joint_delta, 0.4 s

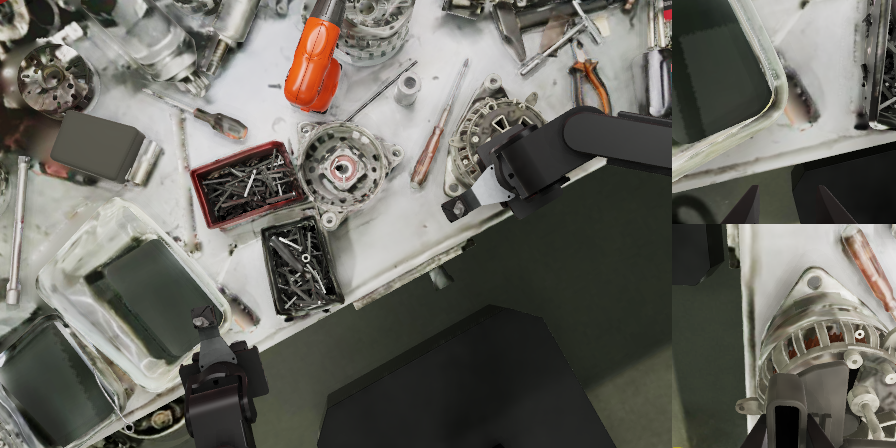R joints -88 37 105 -84 -76 43 69, 456 -182 208, -1 0 -100, 100 3 -1, 15. L joints 60 -54 -81 111 75 41 -59, 434 254 160, 33 -9 -94, -25 -97 0, 25. Camera 455 74 1212, 6 -3 -100, -48 -88 0

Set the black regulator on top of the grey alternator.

R512524499542562574449485 L500500500500500500500501
